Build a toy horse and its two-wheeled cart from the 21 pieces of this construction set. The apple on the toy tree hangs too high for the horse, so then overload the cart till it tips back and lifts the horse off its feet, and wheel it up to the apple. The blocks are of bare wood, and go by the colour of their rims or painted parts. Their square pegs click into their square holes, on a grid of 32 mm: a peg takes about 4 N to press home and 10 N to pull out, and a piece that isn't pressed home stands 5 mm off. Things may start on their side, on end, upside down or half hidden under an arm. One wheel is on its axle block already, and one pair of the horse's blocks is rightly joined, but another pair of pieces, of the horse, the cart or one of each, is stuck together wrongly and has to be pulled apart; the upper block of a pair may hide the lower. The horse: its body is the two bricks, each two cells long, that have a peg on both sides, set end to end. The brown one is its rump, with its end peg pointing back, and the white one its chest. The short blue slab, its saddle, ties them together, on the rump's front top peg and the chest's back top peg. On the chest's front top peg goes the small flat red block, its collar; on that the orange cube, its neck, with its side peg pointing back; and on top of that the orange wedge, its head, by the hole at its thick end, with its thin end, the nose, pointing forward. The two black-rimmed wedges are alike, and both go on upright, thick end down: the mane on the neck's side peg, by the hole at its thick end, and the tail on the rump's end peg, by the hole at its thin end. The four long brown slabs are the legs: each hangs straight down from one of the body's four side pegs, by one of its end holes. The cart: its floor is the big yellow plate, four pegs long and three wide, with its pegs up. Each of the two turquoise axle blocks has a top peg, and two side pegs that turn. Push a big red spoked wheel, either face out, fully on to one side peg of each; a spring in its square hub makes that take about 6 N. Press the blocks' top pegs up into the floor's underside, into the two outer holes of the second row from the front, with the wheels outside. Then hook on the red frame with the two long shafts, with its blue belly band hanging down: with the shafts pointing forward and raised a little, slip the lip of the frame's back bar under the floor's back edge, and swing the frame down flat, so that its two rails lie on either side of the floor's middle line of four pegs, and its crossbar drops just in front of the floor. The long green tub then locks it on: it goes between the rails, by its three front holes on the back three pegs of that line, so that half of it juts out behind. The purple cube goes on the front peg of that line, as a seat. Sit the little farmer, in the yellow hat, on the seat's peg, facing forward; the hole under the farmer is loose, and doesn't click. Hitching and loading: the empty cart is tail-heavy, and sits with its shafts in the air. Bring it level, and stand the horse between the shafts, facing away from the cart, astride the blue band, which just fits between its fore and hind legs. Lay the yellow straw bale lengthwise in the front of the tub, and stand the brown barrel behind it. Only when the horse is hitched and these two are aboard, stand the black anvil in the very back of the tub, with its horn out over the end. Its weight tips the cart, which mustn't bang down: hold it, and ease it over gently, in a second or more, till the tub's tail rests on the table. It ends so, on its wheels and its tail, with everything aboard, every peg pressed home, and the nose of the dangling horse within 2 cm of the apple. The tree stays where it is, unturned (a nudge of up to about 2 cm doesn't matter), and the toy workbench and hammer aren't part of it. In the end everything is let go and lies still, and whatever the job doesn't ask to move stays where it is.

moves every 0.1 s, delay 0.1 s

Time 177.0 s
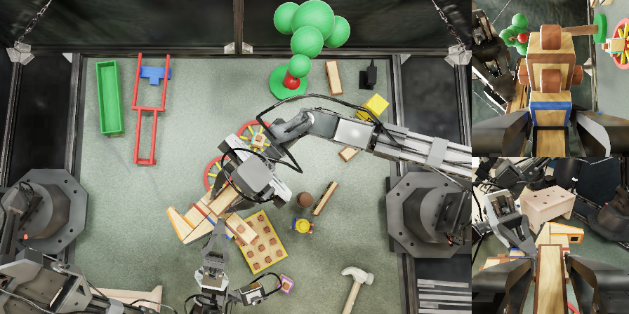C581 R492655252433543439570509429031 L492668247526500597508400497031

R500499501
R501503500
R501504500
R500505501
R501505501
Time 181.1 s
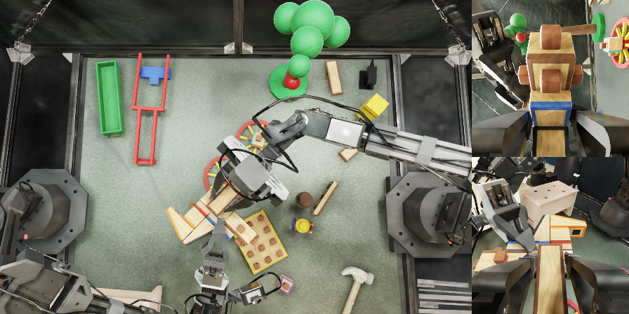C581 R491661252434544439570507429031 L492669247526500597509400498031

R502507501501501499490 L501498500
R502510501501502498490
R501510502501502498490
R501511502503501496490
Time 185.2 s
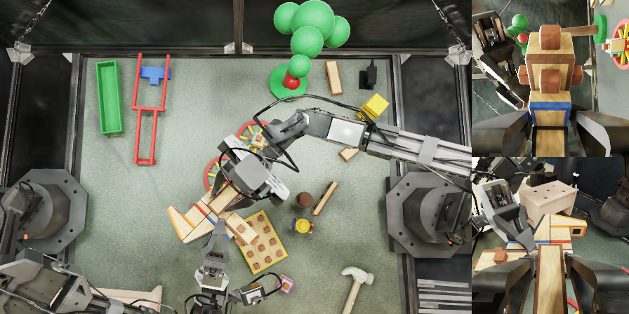C581 R491660252434544439570506429031 L492668247526499597508400497031

R500496500501499501490 L499502499
R500495500
R500494500
R500494499
R501493499
R500492499 L499502500
R500491499 L500503500
R500490499 L500502500
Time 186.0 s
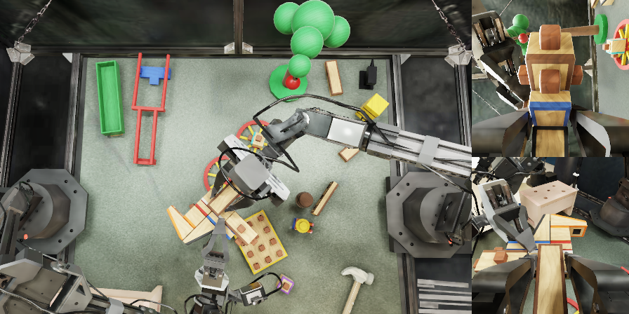C581 R492660252434544439570505429031 L492668247526499597507400497031

R500491500 L500503500
R500491500 L499503500
R500492500 L499503501
R500491500 L500503500
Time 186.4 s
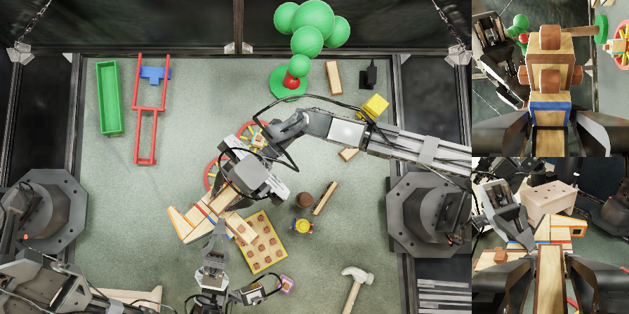C581 R492660252435545439570505429031 L492668247526499597507400497031

R501492499 L499503500
R500492499 L499503500
R500500500500500500490 L499503500
hold
L500503500
L499502500
R500499500500500500520
R500500500500500500520
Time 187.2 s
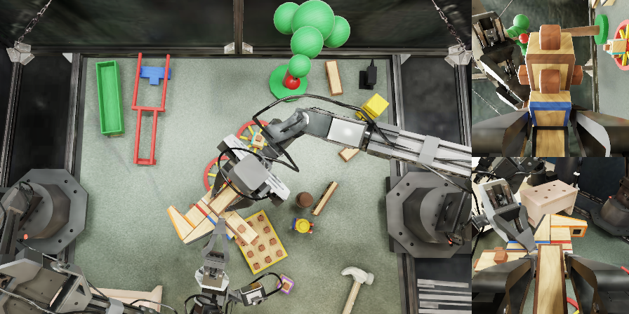C581 R492660252435545439570505429032 L492668247526499597507400497031

R500500500500500500516
hold
hold
hold
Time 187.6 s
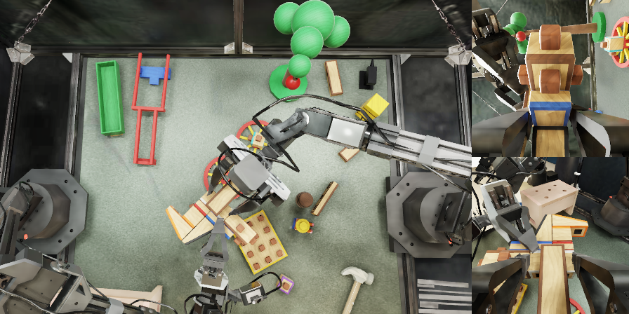C581 R492660252435545439571505429049 L492669247525500597508400498031

hold
hold
hold
hold
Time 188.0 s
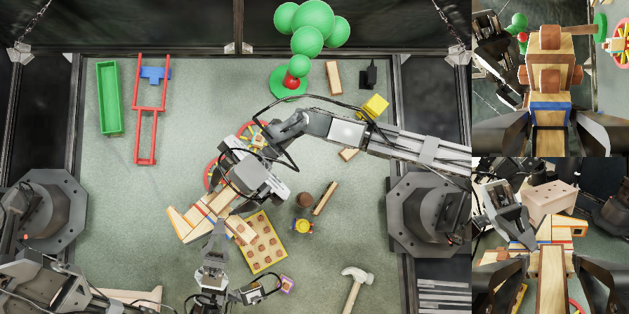C581 R492660252435545439571505429049 L492668247526500597508400497031

hold
R500491500
R500481500
R505467501499501499508
R510458502498502498508
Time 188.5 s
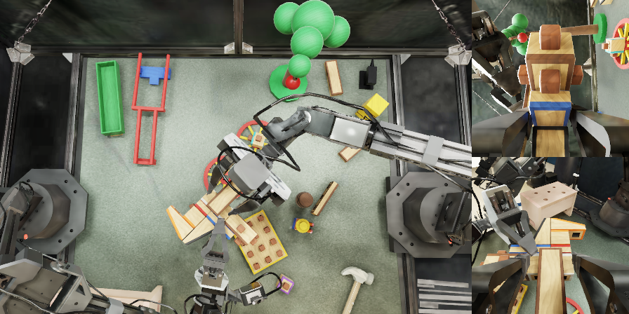C581 R492655252435545439570504429052 L492668247526500597508400497031

R529455507495507490505
R544455512493512483500
R557466517491519476500
R562478519490523471500
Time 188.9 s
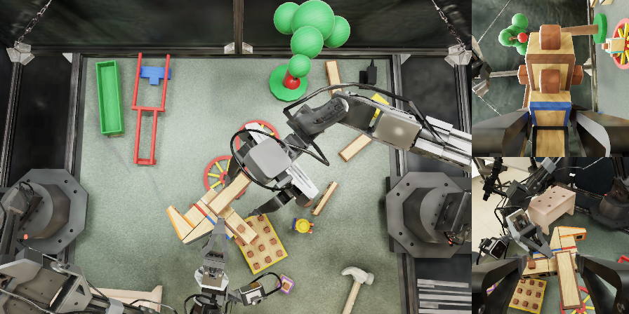C581 R505638254435551444558485420056 L492668247526500597508400498031

R562495520490526469500
R559506521490528469500
R553516520490530470500
R550519520490532472500
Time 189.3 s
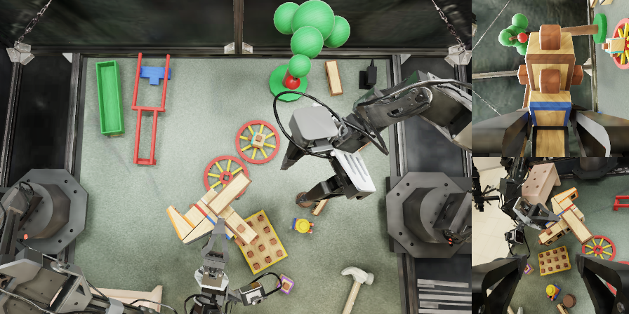C581 R526635261439567458516459410056 L492668247526500597508400498031

R546523520490533473500
R544525520490534474500
R541528521490535475500
R539530520490536476500
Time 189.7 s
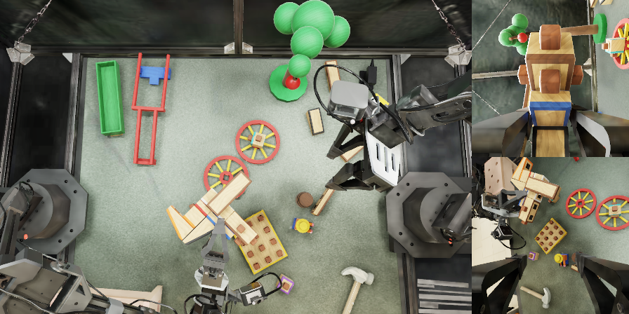C581 R541640267446580474464450421056 L492668247526500597508400498031

R538532521491537477500
R537533520492537478500
R535534521492537479500
R534536522492538480500
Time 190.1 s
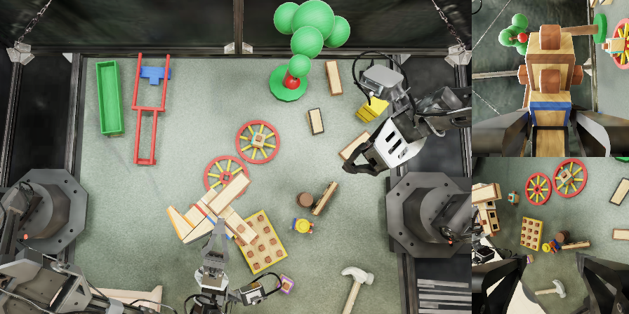C581 R553649274458590487422457455056 L492668247526500597508400497031

R533538522493539481500
R532539522494539481500
R531541522494539482500
R531543523495540483500
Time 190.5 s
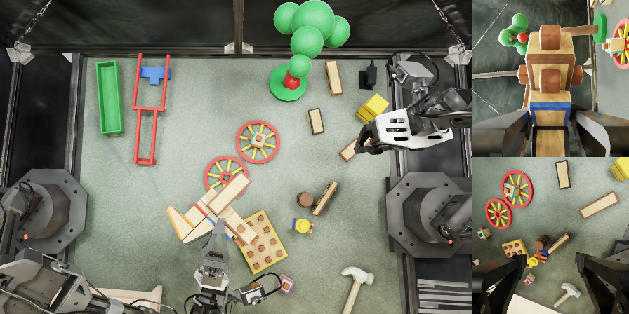C581 R563658280470595496405470497056 L492668247526500597508400497031

R531548524496540483500
R531553523496540483500
R530562523496539483500
R530569523497539484500
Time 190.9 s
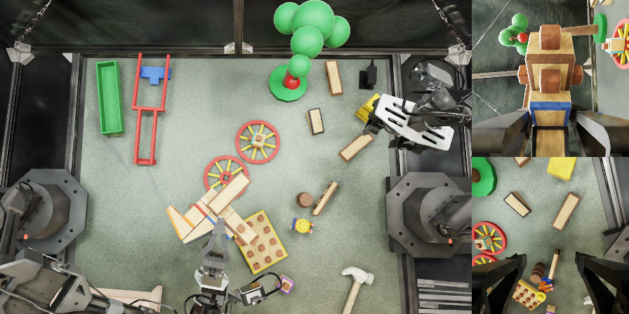C581 R574674289488599504416488553056 L492668247526500597508400497031

R525574518497530486500
R520575513497522488500
R514564505497511492500
R510552500498504495500
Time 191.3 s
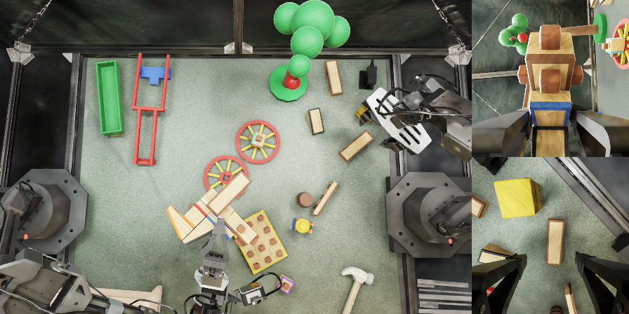C581 R579696296500600504436497577056 L492668247526500597508400497031

R508533497498501496500
R507519497498500496500
R508512496498500496500
R508510495498499497500
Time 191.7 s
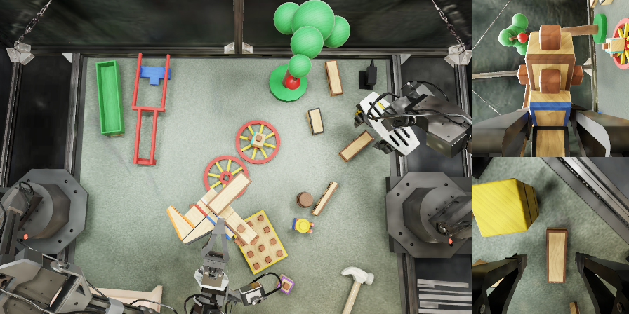C581 R579702297501600504438497578056 L492668247526500597508400497031

R507509495497499497500
R507508495497499497500
R506506496498499497500
R504504497
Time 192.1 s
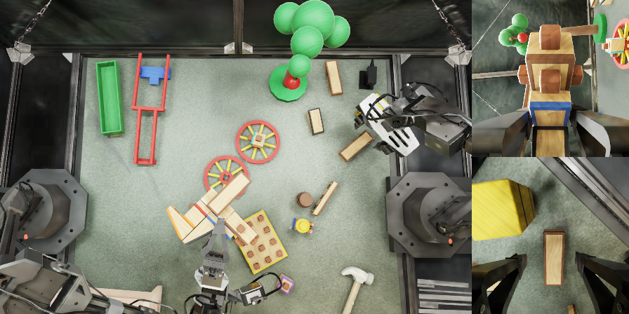C581 R580704296502600503437499578056 L492668247526500597508400497031

R502502498
hold
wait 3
R499505501
R499509501
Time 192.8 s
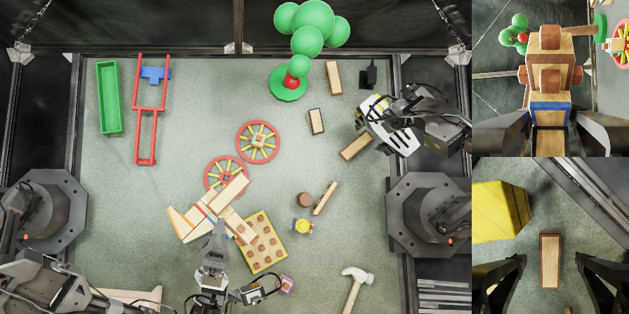C581 R581705295504600502437501578056 L492668247526500597508400497031

R499511501
R499511501
R499508501
R500507501
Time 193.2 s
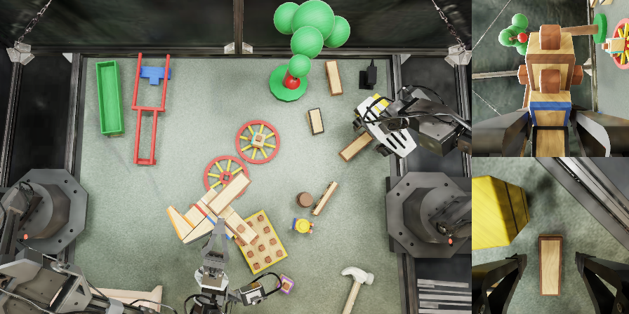C581 R581709295504600502437501578056 L492668247526500597508400497031

R500507501
R500508500
R500507500
R499506501
